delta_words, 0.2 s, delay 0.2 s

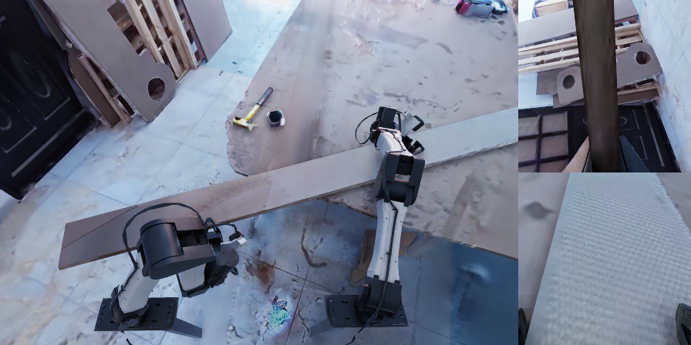R 575 813 678, 90 40 18, 29 -22 -93, 98. L -164 823 352, -18 17 97, 0 99 -17, 15. Camera 837, -1 83 55, 100 1 0

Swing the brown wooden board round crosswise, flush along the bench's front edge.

R right 15 up 6 near 65 tipnear 8 cw 7 tipleft 2 close 1 L left 27 up 10 away 51 tipnear 2 cw 2 tipright 2 close 6
